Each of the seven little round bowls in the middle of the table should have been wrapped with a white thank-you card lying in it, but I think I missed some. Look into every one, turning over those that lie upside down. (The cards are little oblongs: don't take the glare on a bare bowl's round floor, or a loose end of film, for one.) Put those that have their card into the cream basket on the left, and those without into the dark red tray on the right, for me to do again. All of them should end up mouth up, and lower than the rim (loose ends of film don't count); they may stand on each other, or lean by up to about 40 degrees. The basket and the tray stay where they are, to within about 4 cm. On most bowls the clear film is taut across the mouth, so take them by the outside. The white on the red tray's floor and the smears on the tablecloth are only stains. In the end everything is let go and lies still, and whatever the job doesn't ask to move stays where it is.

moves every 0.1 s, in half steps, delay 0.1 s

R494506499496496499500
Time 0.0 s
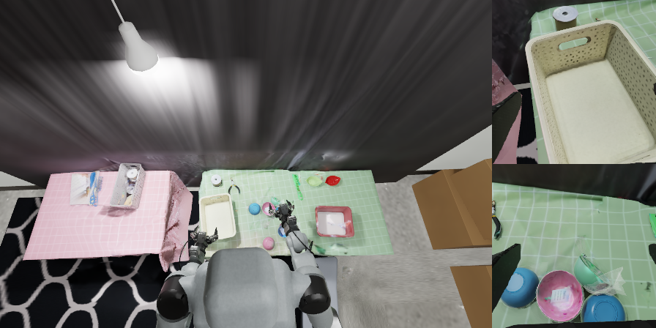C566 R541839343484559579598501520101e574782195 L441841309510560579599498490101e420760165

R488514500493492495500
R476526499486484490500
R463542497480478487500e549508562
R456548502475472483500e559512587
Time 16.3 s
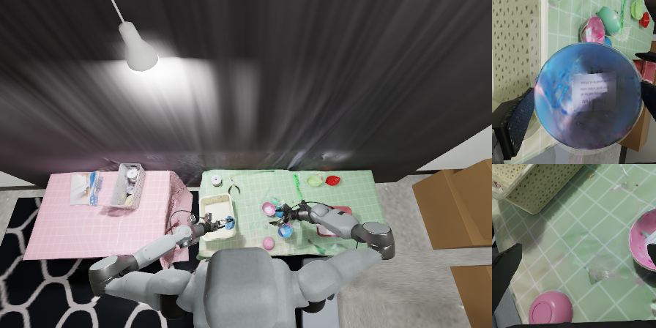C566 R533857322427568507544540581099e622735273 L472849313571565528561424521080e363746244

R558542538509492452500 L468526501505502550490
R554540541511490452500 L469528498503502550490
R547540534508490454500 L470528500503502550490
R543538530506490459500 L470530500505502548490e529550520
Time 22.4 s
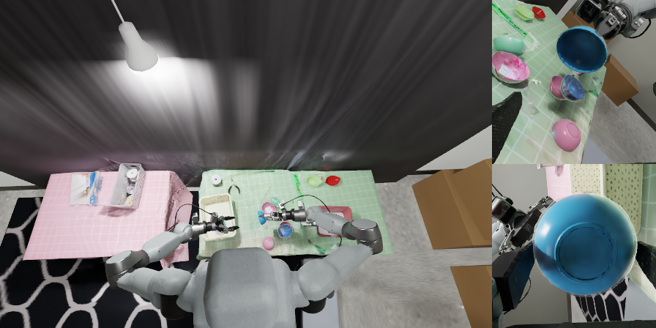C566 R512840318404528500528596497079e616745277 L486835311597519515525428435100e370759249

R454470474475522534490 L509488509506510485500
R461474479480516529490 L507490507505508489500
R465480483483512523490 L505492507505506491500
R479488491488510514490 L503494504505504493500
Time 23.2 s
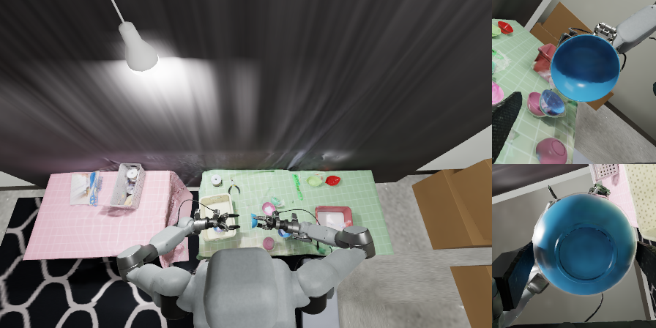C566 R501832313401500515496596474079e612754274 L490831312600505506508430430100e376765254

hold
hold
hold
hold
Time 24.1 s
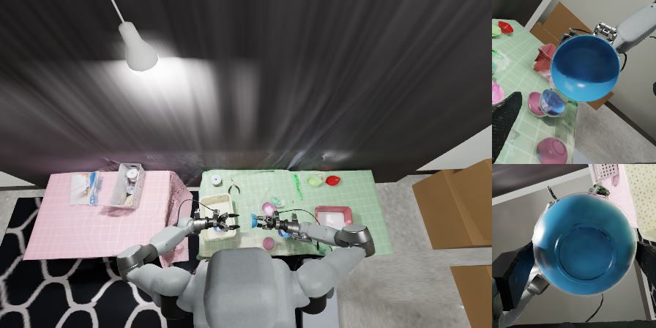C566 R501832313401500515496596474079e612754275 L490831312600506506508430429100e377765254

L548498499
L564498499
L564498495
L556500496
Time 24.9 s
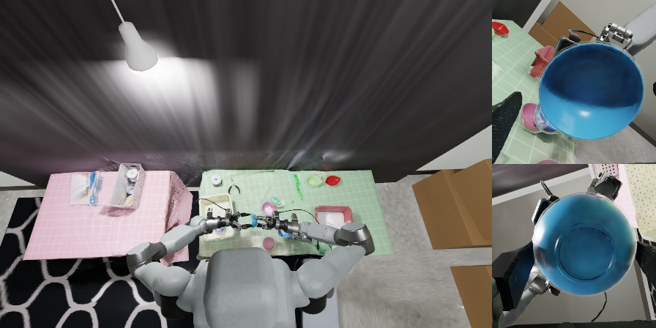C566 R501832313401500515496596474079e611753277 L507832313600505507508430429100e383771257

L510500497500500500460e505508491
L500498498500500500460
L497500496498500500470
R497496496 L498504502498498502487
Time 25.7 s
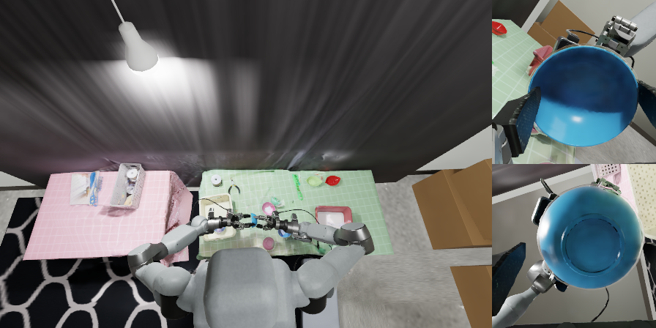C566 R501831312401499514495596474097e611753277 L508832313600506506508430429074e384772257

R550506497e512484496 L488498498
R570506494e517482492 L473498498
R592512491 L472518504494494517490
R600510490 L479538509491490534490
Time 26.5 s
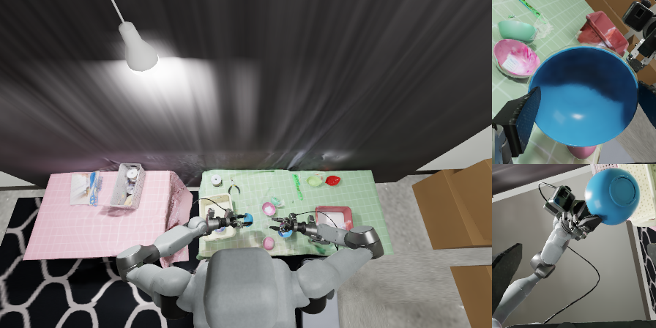C566 R526831309401499514495597475099e617748273 L502846316589543516543432441074e377765254

R518506497e506500487 L507546507486486546490e519520503
R510504503 L510544513486486546490
R507504503 L510544511487486548490
R507504503 L510544517487484548490
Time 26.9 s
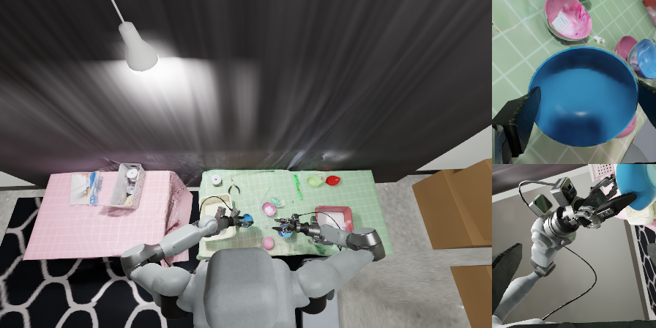C566 R529832308401499514496597474099e617748271 L500859318564575518573449455074e381769257

R507504503 L510546517486484546490
R504502501 L509550519487486548490e591536572
L503556520487484550490e601526585
L499558520487486552490
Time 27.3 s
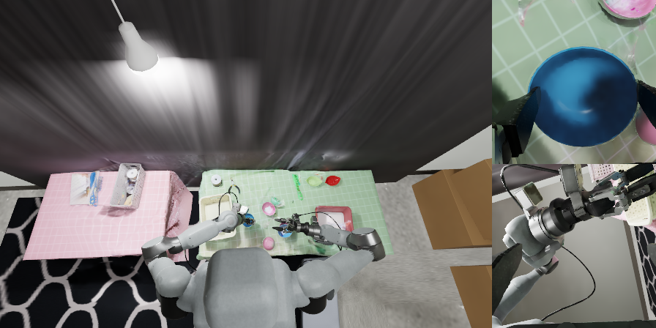C566 R529832308401500514496597474099e617748271 L500870320530594514592475470074e398778266

L500570512489490536490
L499580510493492523490
L486568504498496514490e536492537
L496544501e512480539
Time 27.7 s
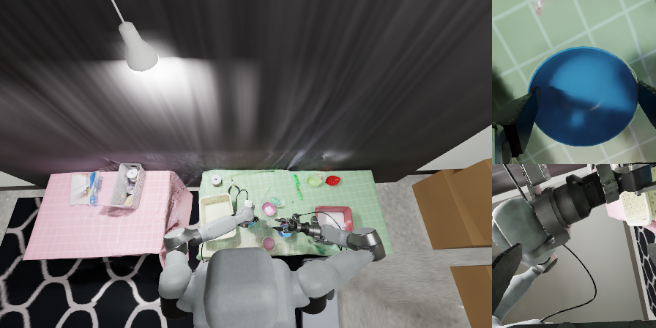C566 R529832308401500514496597474099e617748271 L501883322507599509597495477074e416783276

L491524507
L494516503
L500508500e500488516
Le500488516
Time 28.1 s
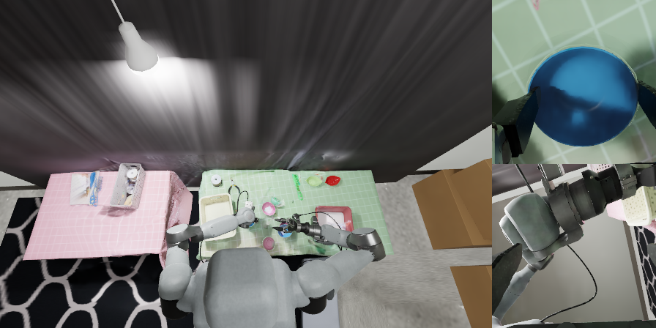C566 R529832308401500514496597474099e617748271 L500888323506599509597497477074e417780280

hold
hold
hold
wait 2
L500498500500500500528
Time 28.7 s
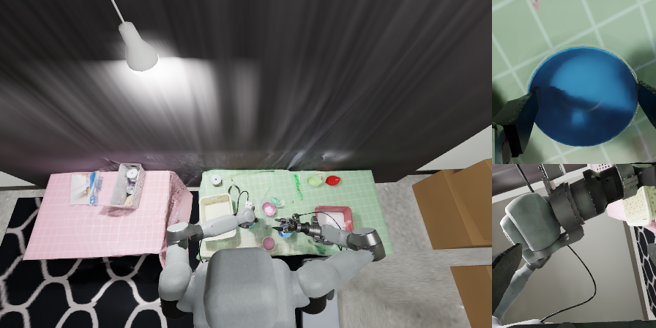C566 R529832308401500514496597474099e617748271 L500888323506599510597497477074e417779282

L500496500500500500528
L498486498500500500521
L498474498500500500507e487476524
L504446501504504497500e474466532
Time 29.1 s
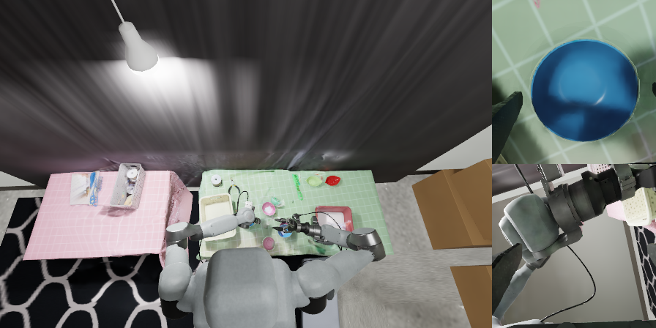C566 R529832308401500514496597474099e617748271 L500886322506599509597497477099e416778282

L507420507508512497500
L530442512517526490500
L550472523524540484500
L549492519524544484500e486468528
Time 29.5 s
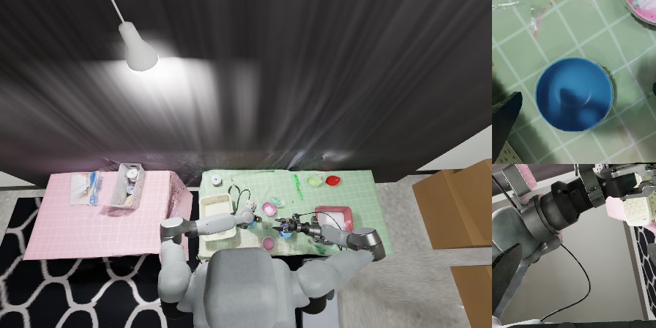C566 R529832308401500514496597474099e617748271 L504875325513598517593494464100e411772287

L546494526526542484500e489462534
L542496528526542486500
L542498524526542486500
L538498527524538486500
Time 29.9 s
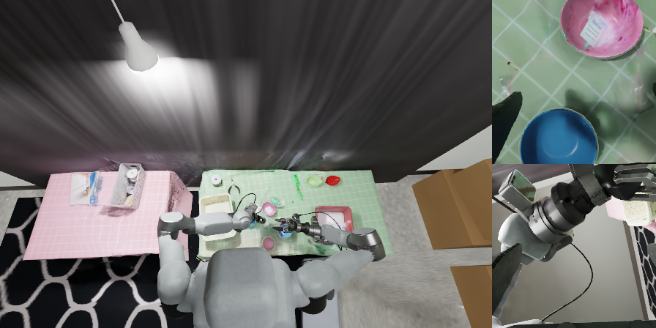C566 R529832308401500514496597474099e617748271 L516874331532590529576493435100e410767292

L534500523522536487500
L527500522519528489500
L520502515513522494500
L514502512510514497500
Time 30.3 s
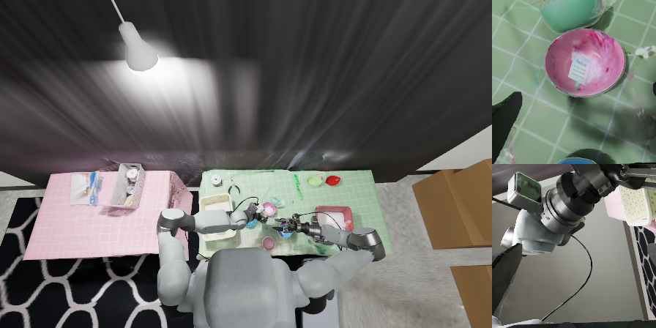C566 R529832308401500514496597474099e617748271 L523873335548582532558498419100e410763296

L507502509508508497500
L505502503
hold
hold
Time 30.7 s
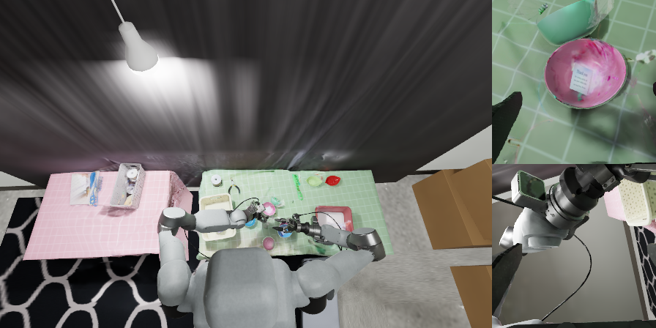C566 R529832308401500514496597474099e617748271 L525873337551579533554500416100e411763296

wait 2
L507506503496506501500
L513516508492510501500
L517530522492512501500
L521542523492512501500
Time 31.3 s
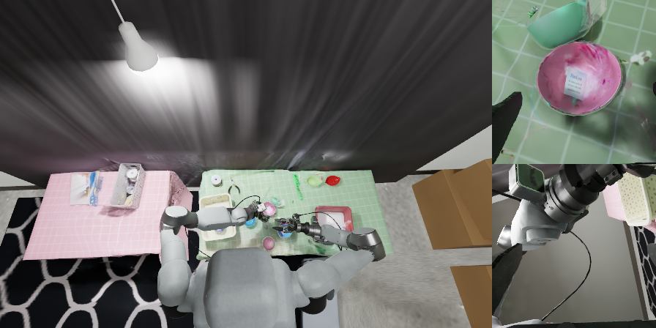C566 R529832308401500514496597474099e617748271 L528875337554580527549497413100e414763298

L518542524496506503500
L515538520
L516536510e530532482
L515534504e525532478
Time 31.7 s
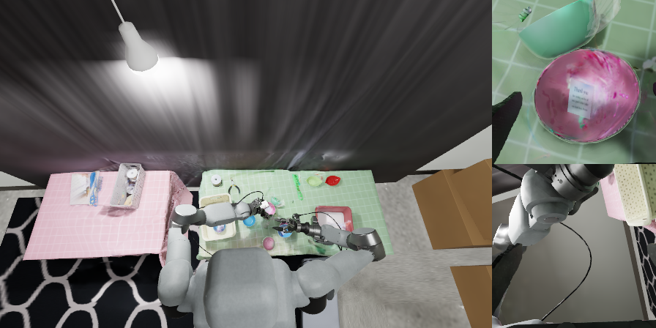C566 R529832308401500514496597474099e617748271 L533882341554581522544495410100e423765300

L511522505
L507514505
L503504504500500498460
L498498500500500500460
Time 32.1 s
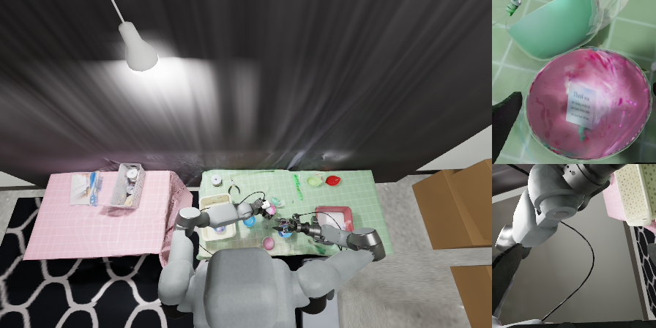C566 R529832308401500514496597474099e617748271 L535886342554581522544495411095e427768297

L496498499500500500470
L498498500500500500471e495508493
L500492500500500500471e491506491
L502486498
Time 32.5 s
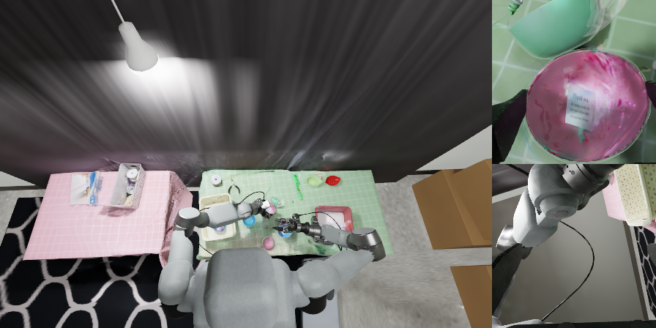C566 R529832308401500514496597474099e617748271 L534886342554581522544495410090e426768297

L504458497
L502432500
R498502502502500498500 L491396505500494498490
R496506503503498495500 L476376501500488498490e418470493
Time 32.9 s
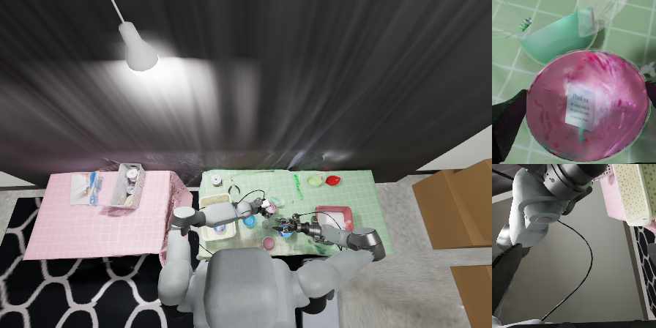C566 R530832308401500514497597475099e618747271 L533877341553582522545495411090e419766297

R488510504508492489500 L434404501502474498490e400488464
R483514507514486484500 L403438498503462495490
R477518511521482479500 L375472488500458500490
R474526514526478472500 L379474487500456500490
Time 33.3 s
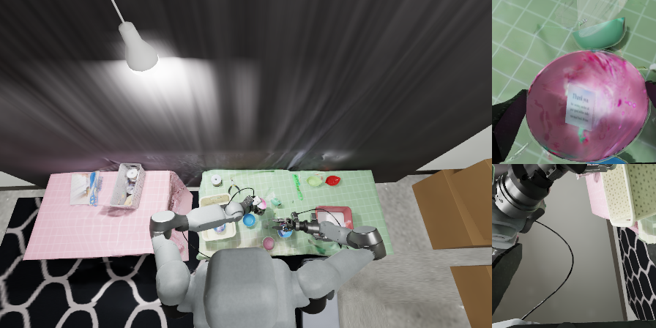C566 R528836309401510508509598482099e618745273 L515862344546582535564497423090e401763290

R468526515528476470500 L380472493500456500490
R466526517530474467500 L378474491500456500490
R466528515530474467500 L374474496502456500490
R466526515530474467500 L374476494502456500490
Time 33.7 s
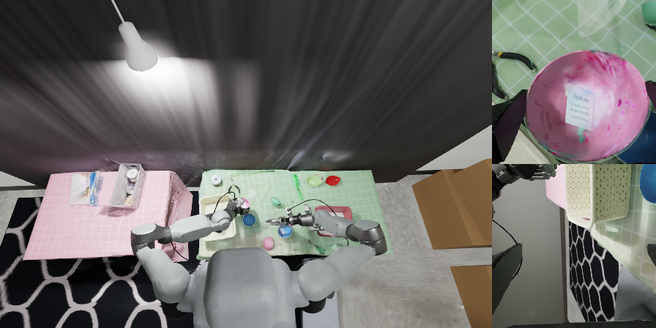C566 R523844311406534495534594506099e617741277 L488857343531582549586498448090e385761276

R463528511530472467500 L372476494500454500490e448494421
R459524512530472469500 L374476496500454500490e456494421
R459526512530472469500 L380504497502456500490
R461528510530472467500 L385534498502460502490
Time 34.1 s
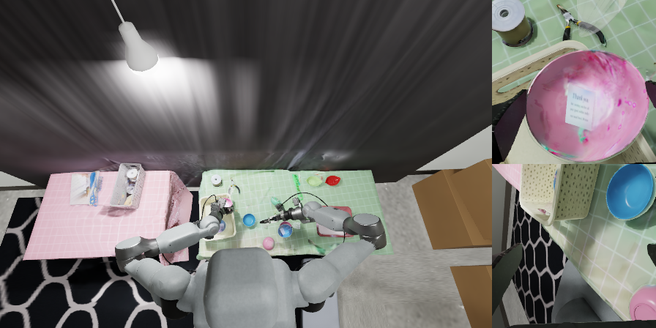C566 R517853314420559488553578534099e616737283 L461853344513581557598499479090e375760262

R459526510530472467500 L424586493498476502490
R458526506528472470500 L461622495498490502490
R460528506528472468500 L485626492e542558486
R462530505527472466500 L486616490e544556484
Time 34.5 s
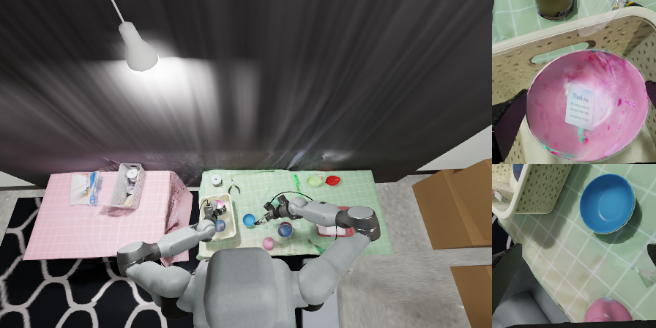C566 R512860318441580491561552559099e610735290 L449870344505580559600499493090e377764258

R460526506528472468500 L487578496
R462528505528472470500 L490546497
R466528503526474470500 L494522501
R468526503522476473500 L498516498
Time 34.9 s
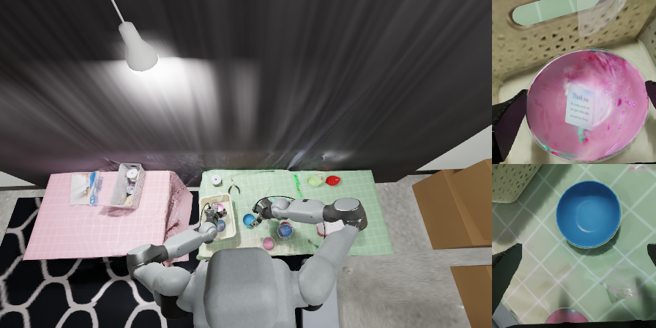C566 R506867321464593500558522579099e600737300 L448884343504581558600500494090e383771256

R472522502517480479500 L497510496
R480520501516484482500e436494546 L497506496
R490514499510490486500e443482542 L501502496
R492506501507492491500
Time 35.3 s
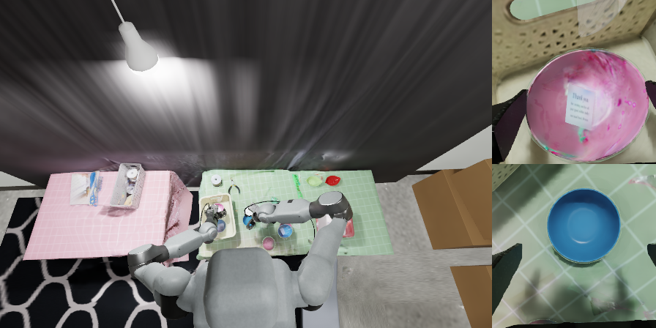C566 R501872321478597509550503587099e589739308 L447885343504581558600500494090e383771257

R501504504503496495500
hold
hold
hold
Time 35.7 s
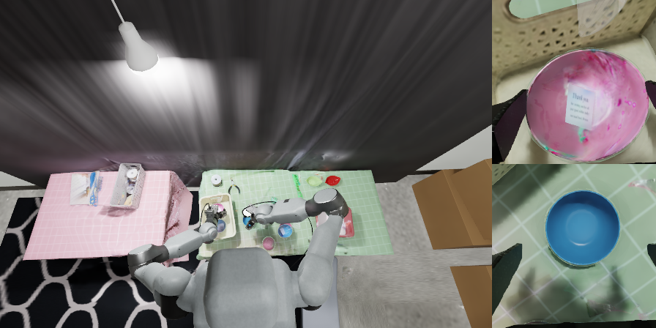C566 R501872322480598510548500588099e585738310 L448885343504581558600500494090e383771256

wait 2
R496510501
R494522501
R492542501
R492554503502500500500e455520512
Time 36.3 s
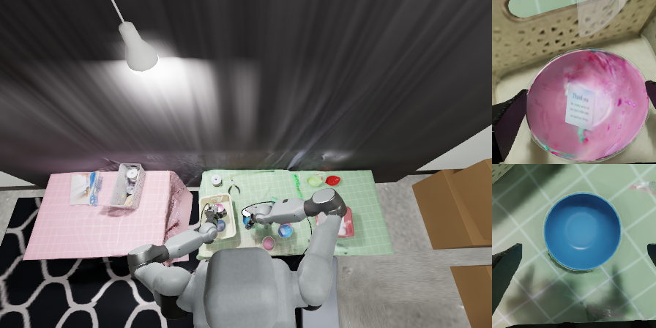C566 R500875322480597511547500588099e583739311 L448885343504581558600500494090e383771256

R493554505e454516515
R497548507
R499540506
R496536503
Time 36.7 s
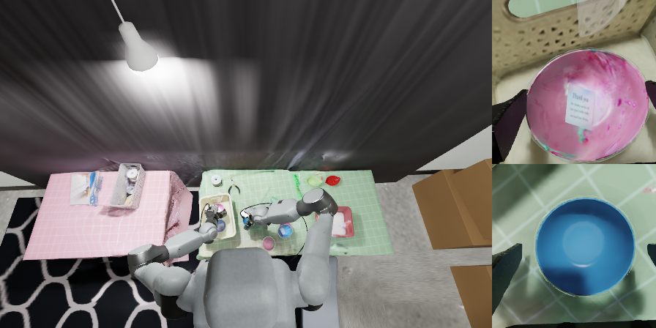C566 R498885324480597511547499588099e576743312 L448885343504581558600500494090e383771256

R496526501 L500498500500500500514
R498516500 L500498500500500500505
R500506500500500500460 L498492498500500500509
R500498498500500500460e493492507 L496484499500498500505
